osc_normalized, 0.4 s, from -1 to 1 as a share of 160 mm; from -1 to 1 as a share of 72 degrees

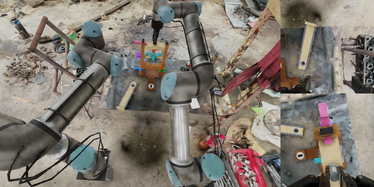R 746 -21 304, 0 0 -100, 98 -18 0, 19. L 489 270 305, 20 0 -98, 5 100 1, 81. Camera -135 47 1015, 54 1 -84, 6 -100 2

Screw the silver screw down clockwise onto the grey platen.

[0.000, -0.003, -0.014, -0.002, 0.001, -0.570, 1.00, 0.000, 0.000, 0.000, 0.000, 0.000, 0.000, -0.85]
